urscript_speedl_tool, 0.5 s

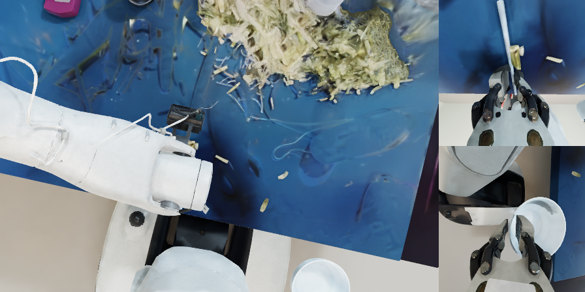R 221 822 -391, -59 75 29, 21 -20 96, 15. L -44 843 -82, 0 100 -1, 98 0 -21, 8. Camera 855, 4 100 -4, 100 -4 0

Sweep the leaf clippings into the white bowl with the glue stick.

speedl(in_tool([-0.050, -0.024, 0.103, 0.00, 0.00, 0.00]), a=5) # right
rq_move(255) # right
speedl(in_tool([0.001, 0.069, 0.000, 0.00, 0.00, 0.00]), a=5) # left
rq_move(238) # left
